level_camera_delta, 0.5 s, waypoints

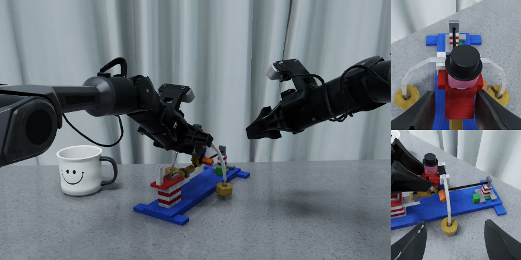R 125 202 751, -60 48 64, 72 -1 69, 52. L -11 261 808, 42 62 66, 84 0 -54, 37. Camera 369, 0 27 96, 100 0 0

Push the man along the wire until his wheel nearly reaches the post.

R500500500500500500501 L487484485501500499501
